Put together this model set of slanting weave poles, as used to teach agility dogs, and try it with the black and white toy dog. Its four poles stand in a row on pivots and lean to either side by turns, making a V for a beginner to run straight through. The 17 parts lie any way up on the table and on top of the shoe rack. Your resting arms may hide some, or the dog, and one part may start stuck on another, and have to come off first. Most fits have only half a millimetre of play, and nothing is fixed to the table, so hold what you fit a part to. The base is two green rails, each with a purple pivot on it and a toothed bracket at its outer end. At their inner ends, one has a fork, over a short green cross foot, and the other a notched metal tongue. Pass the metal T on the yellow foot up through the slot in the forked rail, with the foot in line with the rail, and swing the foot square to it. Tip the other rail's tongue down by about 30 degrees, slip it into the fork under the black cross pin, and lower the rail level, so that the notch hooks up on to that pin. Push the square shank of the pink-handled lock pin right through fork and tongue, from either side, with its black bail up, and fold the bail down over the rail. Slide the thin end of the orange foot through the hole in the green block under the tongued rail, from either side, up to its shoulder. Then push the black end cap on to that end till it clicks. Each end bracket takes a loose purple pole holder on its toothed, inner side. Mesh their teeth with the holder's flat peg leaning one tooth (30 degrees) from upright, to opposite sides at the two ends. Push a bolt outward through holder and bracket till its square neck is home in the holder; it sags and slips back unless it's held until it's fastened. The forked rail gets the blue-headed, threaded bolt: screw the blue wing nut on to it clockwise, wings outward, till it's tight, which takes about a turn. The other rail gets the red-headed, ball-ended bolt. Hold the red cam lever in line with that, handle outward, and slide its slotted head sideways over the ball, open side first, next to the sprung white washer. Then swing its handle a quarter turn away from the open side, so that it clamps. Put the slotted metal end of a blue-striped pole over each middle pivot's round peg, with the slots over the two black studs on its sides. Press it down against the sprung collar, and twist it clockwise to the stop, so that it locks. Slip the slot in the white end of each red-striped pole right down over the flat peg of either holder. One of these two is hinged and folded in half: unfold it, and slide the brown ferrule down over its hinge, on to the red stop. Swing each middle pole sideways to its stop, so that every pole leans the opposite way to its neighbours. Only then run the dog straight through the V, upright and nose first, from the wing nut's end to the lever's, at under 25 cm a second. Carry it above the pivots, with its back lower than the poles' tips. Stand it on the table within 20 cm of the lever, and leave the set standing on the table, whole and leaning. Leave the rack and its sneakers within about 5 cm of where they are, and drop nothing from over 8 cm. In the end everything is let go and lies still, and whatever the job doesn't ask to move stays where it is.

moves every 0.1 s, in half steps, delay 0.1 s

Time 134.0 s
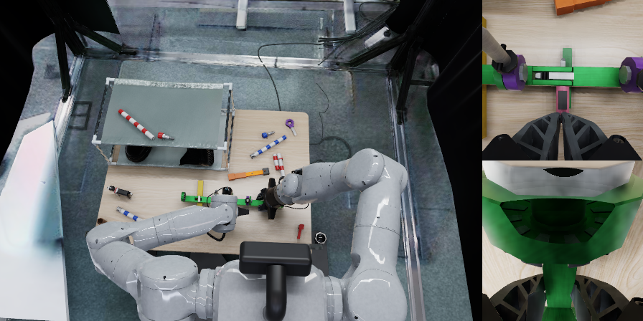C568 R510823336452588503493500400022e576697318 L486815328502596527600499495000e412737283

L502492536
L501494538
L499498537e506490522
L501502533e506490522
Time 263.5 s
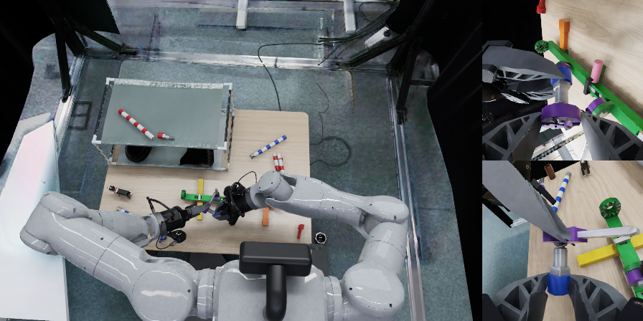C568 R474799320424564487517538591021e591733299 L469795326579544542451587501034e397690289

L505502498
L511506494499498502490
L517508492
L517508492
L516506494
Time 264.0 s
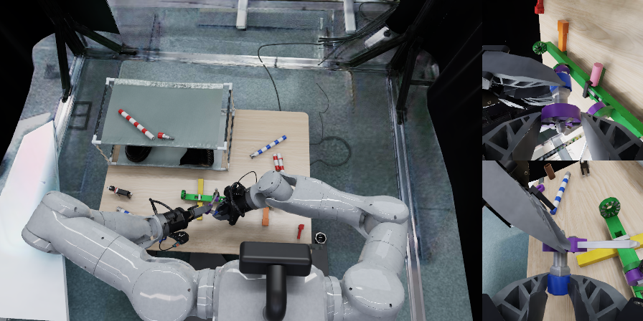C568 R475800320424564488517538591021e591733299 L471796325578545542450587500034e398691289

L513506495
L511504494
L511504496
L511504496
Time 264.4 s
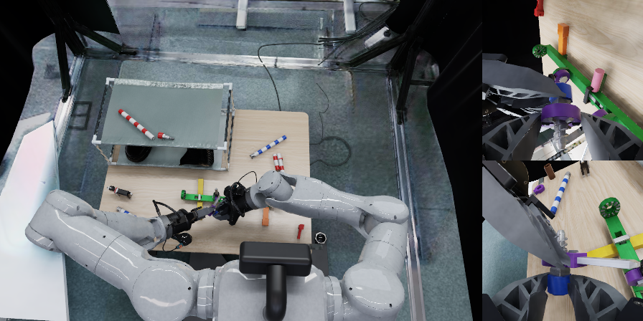C568 R475800320424564488517538591021e591733299 L473798324578545542450587500034e398692290

L508502497
L506502496
L506502496
L506502496
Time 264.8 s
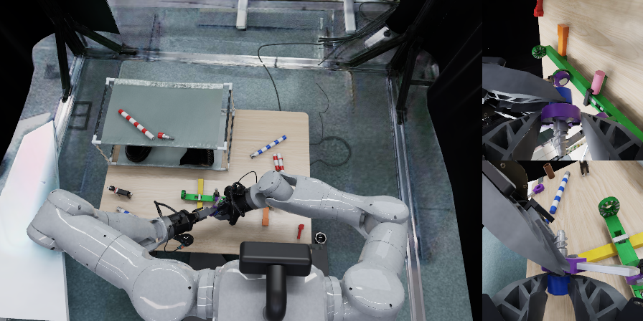C568 R475800320424564488518538591021e591733298 L474798323578545542450587500034e399693291

hold
hold
hold
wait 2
L500498500499498502516
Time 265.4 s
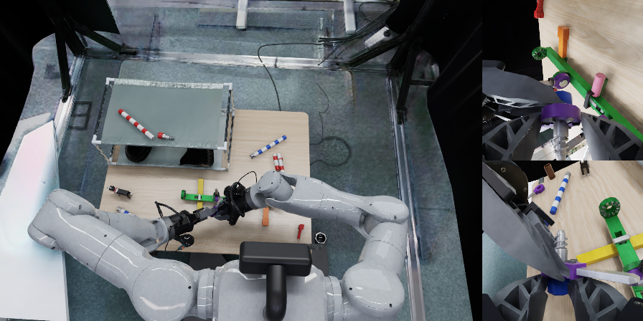C568 R475800320424564488517538591021e591733299 L474798323579545542450587500034e399693291

L500498500499498502516
L500498500500500500512
hold
hold
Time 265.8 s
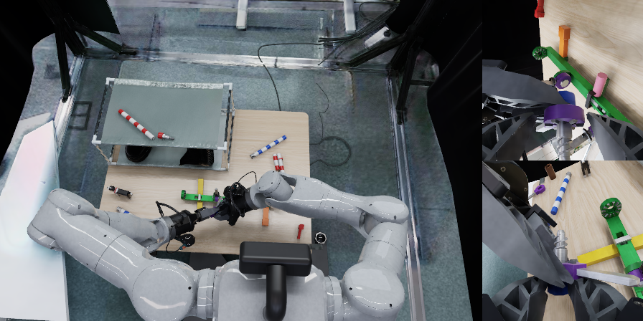C568 R474799320424564487517538591021e591733299 L475798323578546542450586500048e399693291

L496502498
L496502498
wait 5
L486492492
L476486485
L475484487
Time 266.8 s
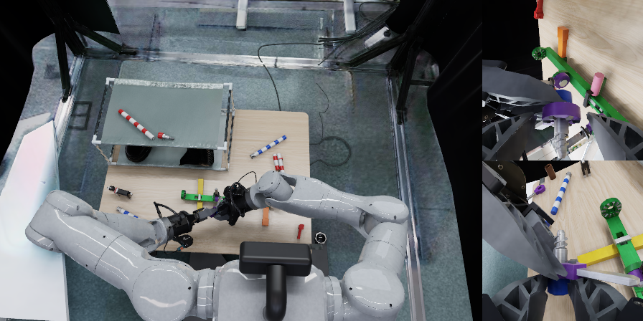C568 R474799320424564487517538591021e591733299 L472797322578546542449586499048e398691290

L487488494
L489490495
L490490493
L488492493
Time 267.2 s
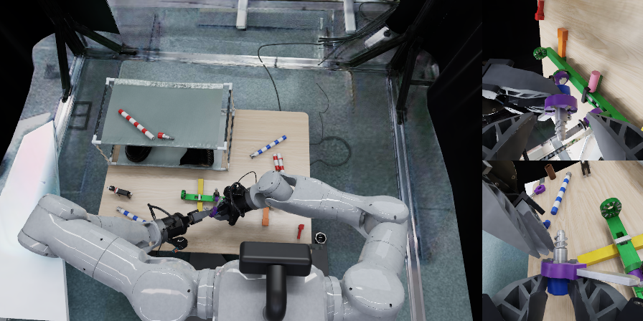C568 R474799320424564487517538591021e591733299 L469795320578546542449586499048e397689287

L492492494
L493492495
L493492495
L493492497
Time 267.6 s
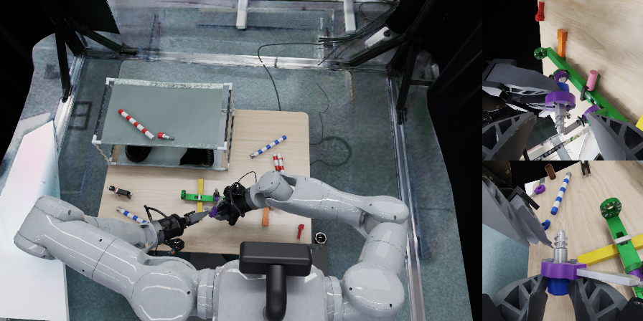C568 R474799320424564487517538591021e591733299 L467794319578546542449586499048e396687286

L493492497
L497494497
hold
hold
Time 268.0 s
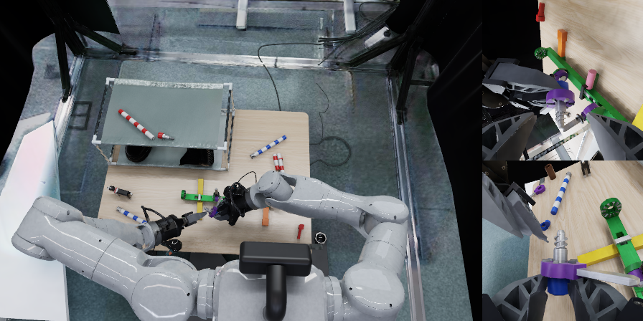C568 R474799320424564487517538591021e591733299 L465793318578546542449586499048e396686285

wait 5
L482500486
L463500469
L447504457
L443504455
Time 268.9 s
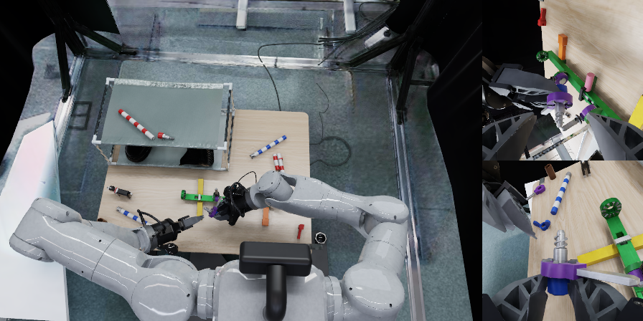C568 R474799320424564487517538591021e591733299 L461792313579545542450587500048e395685284

R484490502505500493490 L444506454
R469480506510498487490 L444506454
R471478502519492478490 L451504461
R488490508525490467490 L457504468
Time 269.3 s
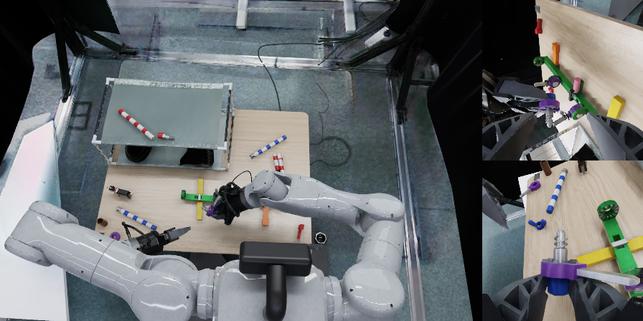C568 R472798321432573492520530593021e587732302 L451793304579545542450587499048e395684282

R497496507529488463490 L475504482
R497498507529486463490 L490504493
R497498507533486460490
R499500508534486456490e420436553
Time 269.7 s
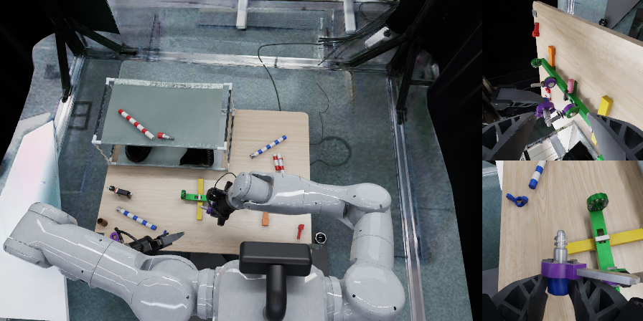C568 R473799325456590506518503598021e576726309 L448793302578546542450586499048e394684281

R495498502530486461490e411402564
R505500519535486461490
R496512533530488465490
R485522535525490467490e386436511
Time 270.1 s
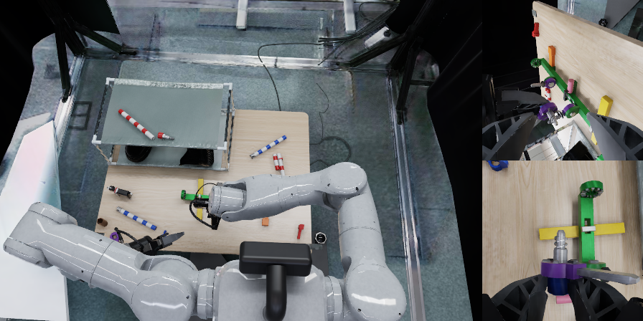C568 R472800326479595521508480598021e558714316 L448793302578546542450586499048e394684281

R473532547519494478490e395454500
R463536554512494488490
R466542553504498495490
R465540546
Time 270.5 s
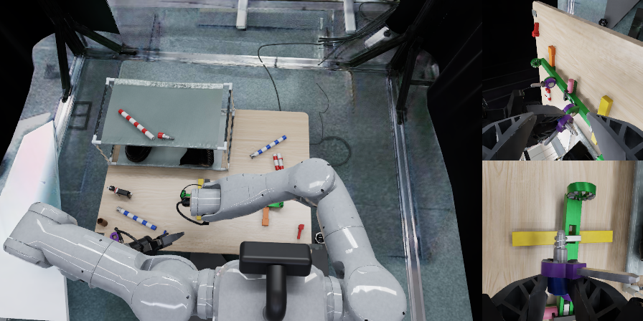C568 R465807335488595528503472596021e541708315 L448793302578546542450586499048e394684281

R471536536e441498481
R476530529e446500479
R489514519
R498504510
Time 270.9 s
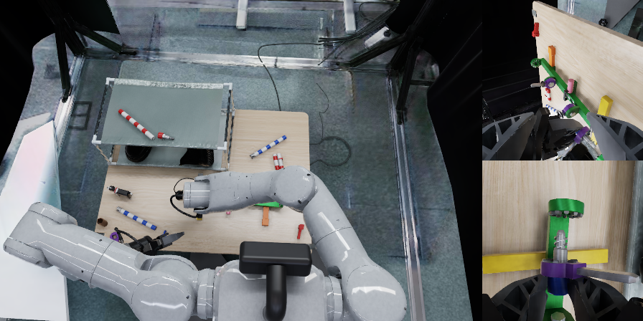C568 R460812342488595529503471596021e533708312 L448793302578546542450586499048e394684281

hold
hold
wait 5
L496504514510514507500
L492508527518528514500
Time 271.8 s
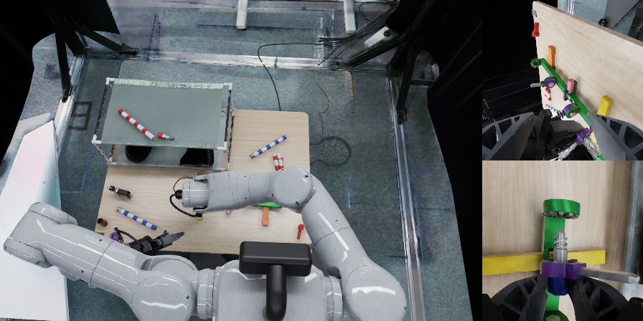C568 R460813341488595529503472596021e532708312 L447793302579546541448586503048e395684282

L490510544524536519500
L493510547526540520500
L491512551528544521500
L490514552530546522500
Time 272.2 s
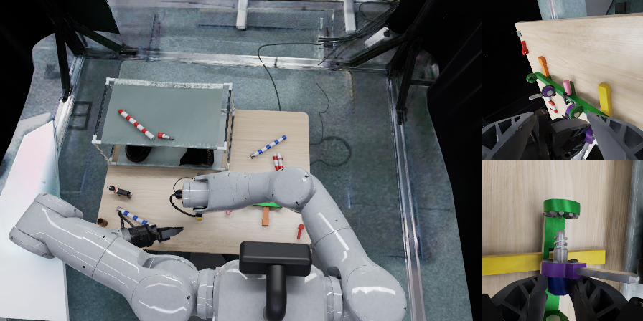C568 R460813341488595529503472596021e532708312 L445796310581552526442574533048e398683289

L489514554531548524500e539496561
L489514554531550524500e544494563
L490516552531552524505
L489516554533550525505
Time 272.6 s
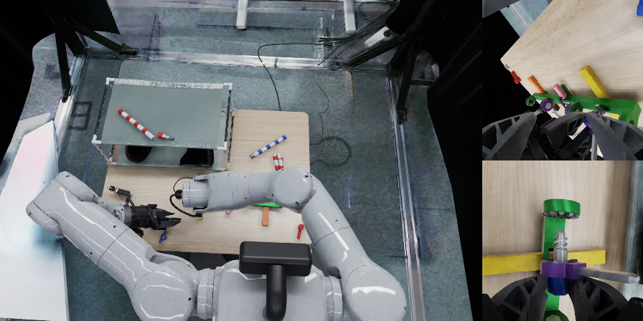C568 R460813341488595529503472596021e532708312 L442799320578562510449553568050e406682299

L490514552531548524500
L491514551528546521500
L491514546526542520500
L492512542526540520500
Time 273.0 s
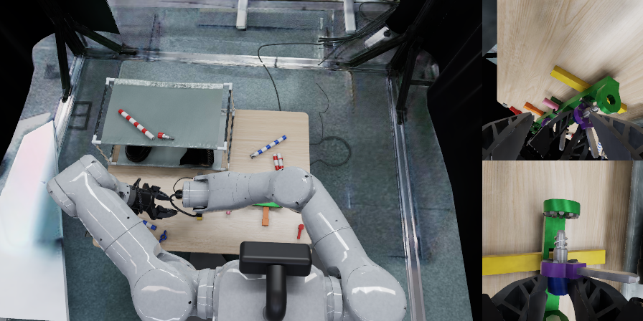C568 R460813341488595529503472596021e532708312 L440802331568573500469529591053e415681308

L494510539524538519500
L490512537522536519500
L489512535519534517500e520498513
L491512531519532517500e512496507
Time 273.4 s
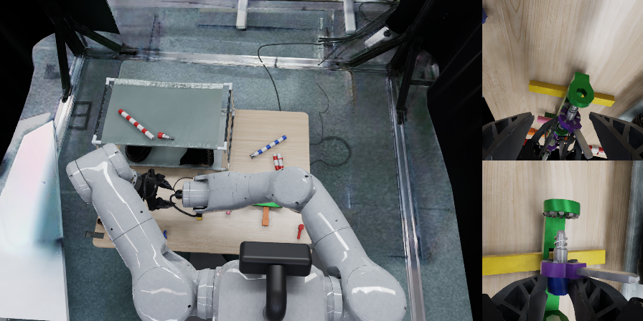C568 R460813341488595529503472596021e532708312 L438804338557582495492511599053e423680314

L497506536519528512500
L500504530517526512500
L500504520510514507500
L501502503e495500498
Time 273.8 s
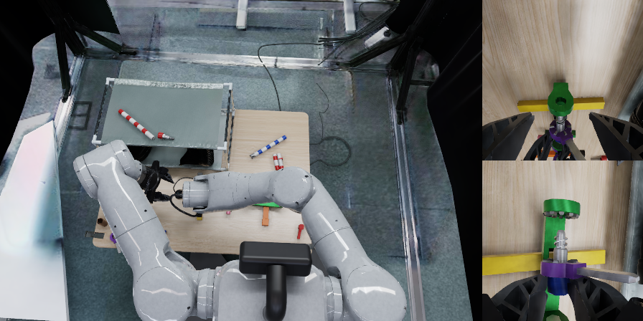C568 R460813341488595529503472596021e532708312 L437805344550587497508499600053e425679315

Le490500493
hold
L504498502
hold
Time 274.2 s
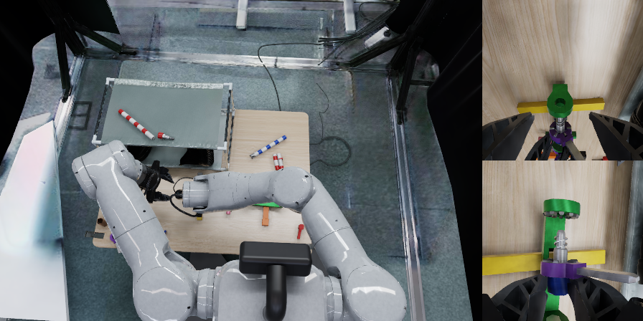C568 R460813341488595529503472596021e532708312 L437805344550587497508499600053e425680315

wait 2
L512518497
L521532496
L523534493
L512518497
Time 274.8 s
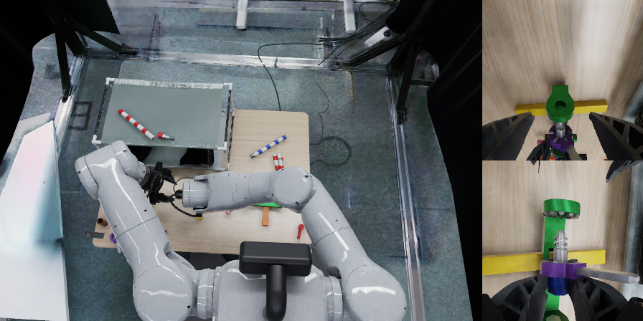C568 R460813341488595529503472596021e532708312 L440810343550587497508499600053e425682316

L510516498497500501500e489512495
L511518500e487514494
L514516502
L511514500
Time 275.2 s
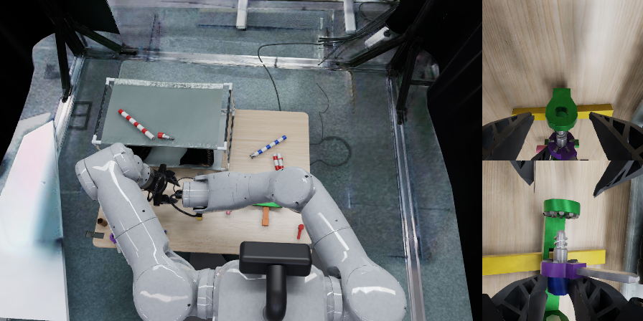C568 R460813341488595529503472596021e532708312 L442813343550587496508500600053e424684316

L507512499
L507510499
L506510501
L506512501
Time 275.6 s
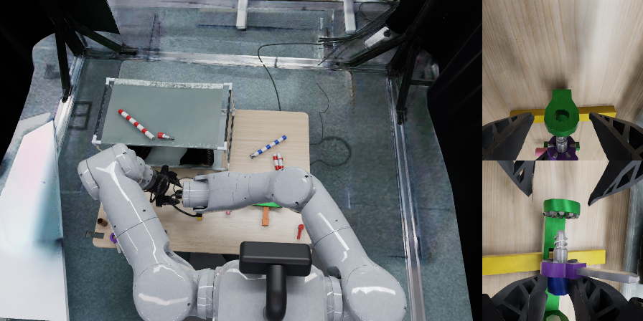C568 R460813341488595529503472596021e532708312 L443815342550587496508501600053e425686316

L506512501e493510497
L504506500e491506496
hold
hold
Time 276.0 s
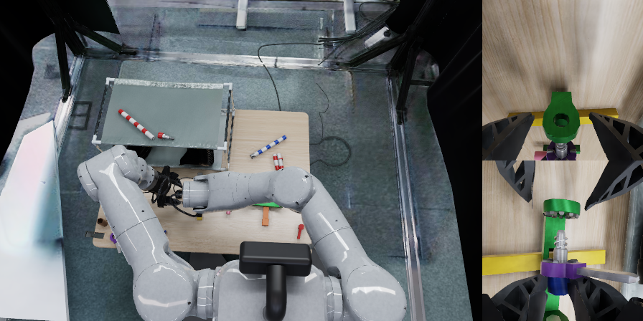C568 R460813341488595529503472596021e532708312 L444816342550587496508500600053e424687316

hold
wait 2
L500500500500500500469
L500500500500500500469
L500500500500500500481
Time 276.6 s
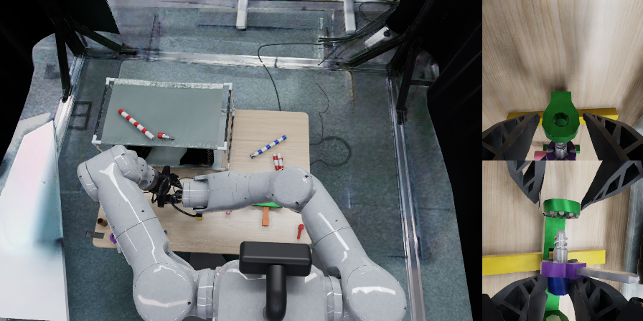C568 R460813341488595529503472596021e532708312 L444816342550587496508500600034e424687316

L500500500500500500489
L500500500500500500489
L500500500500500500489
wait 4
R496504500
R489506500501502503490
R487508499500502504490
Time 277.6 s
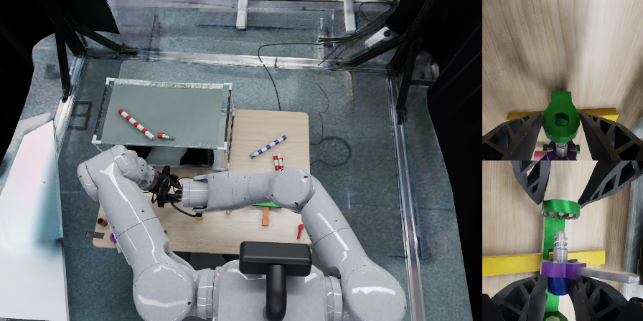C568 R459813341488595529503471596021e531709312 L444816342550587496508500600034e424687316

R490506498
R496502498
hold
hold
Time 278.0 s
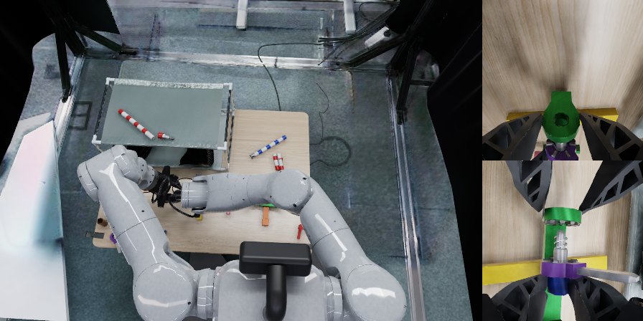C568 R458814341487595529504472596021e531710311 L444816342550587496508500600034e424687316

hold
R500500500499500502490
R499500502
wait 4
R493502501500500511490
R488504501499500517490
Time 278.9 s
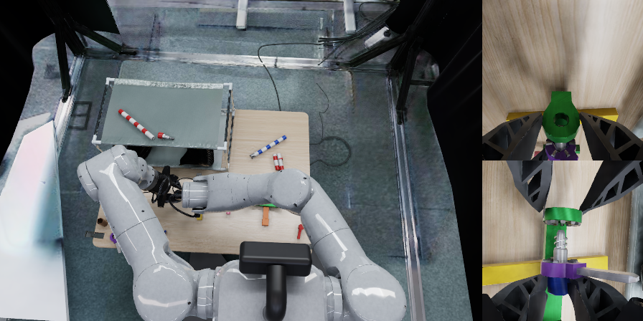C568 R457814341483594529505472596021e532710312 L444816342550587496508500600034e424687316

R493508501499500517490
R489508500499500517490
R495506498498500510490
R498502499
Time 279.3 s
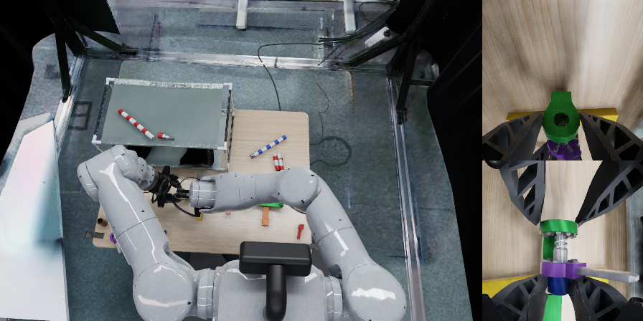C568 R455815342473592528508473596021e536712313 L444816342550587496508500600034e424687316

hold
R496502498e503514497
R497502497e503516497
R498502495
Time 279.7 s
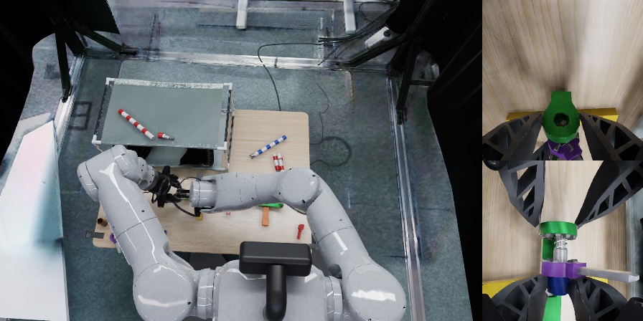C568 R455815342473592528508473596021e536713313 L444816342550587496508500600034e424687316

R499500497
R499498497
R498498499
hold
R497500501
hold
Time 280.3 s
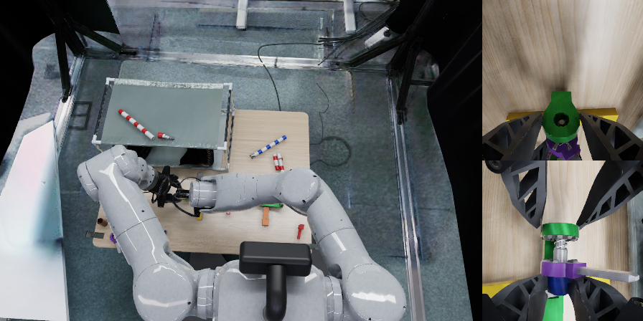C568 R455815342473592528508474596021e537713313 L444816342550587496508500600034e424687316

R497502501
R498502499
R496500498
R497498497
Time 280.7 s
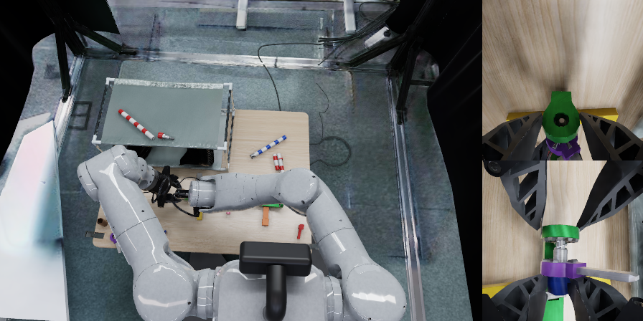C568 R454815342473592528508474596021e536714312 L444816342550587496508500600034e424687316

R498498499e503510497
R498498499e503510497
R494500499
R489500500
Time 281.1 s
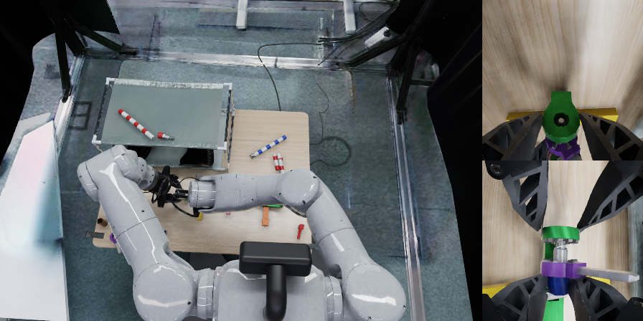C568 R454815342473592528508473596021e536715312 L444816342550587496508500600034e424687316

R491500500
hold
hold
hold
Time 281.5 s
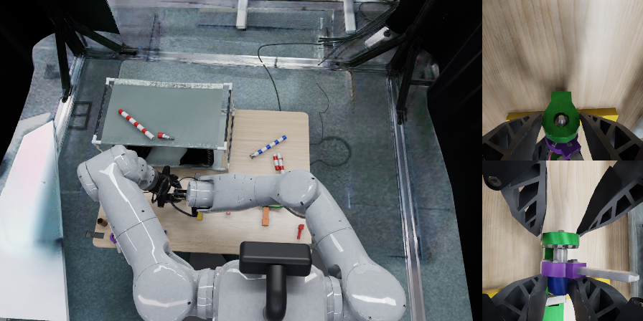C568 R453815342473592528508474596021e535715311 L444816342550587496508500600034e424687316

R494500499
R488500501
R488500501
R491498500
R491498500503500499490
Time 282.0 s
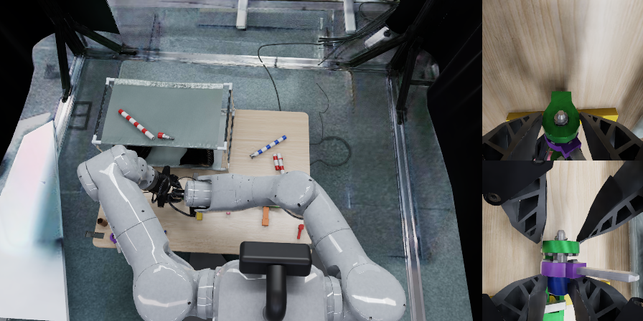C568 R451815342473592527508474596021e533715311 L444816343550587496508500600034e424687316

R491500500
R491500500
R496500500
hold
